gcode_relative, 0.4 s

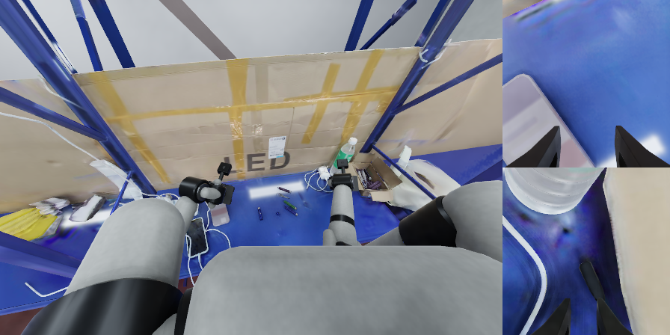R 546 -382 37, 53 -45 -72, -26 -89 37, 15. L 442 166 111, 53 -18 -83, -29 -96 2, 32. Base. Camera 66 62 652, 70 1 -72, 0 -100 -1

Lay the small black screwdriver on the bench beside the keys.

T1 G91 G1 X7.4 Y-4.6 Z-9.1 A0.2 B0.0 C0.0 S16.0
T2 G91 G1 X0.0 Y0.0 Z0.0 A0.0 B0.0 C0.0 S32.1
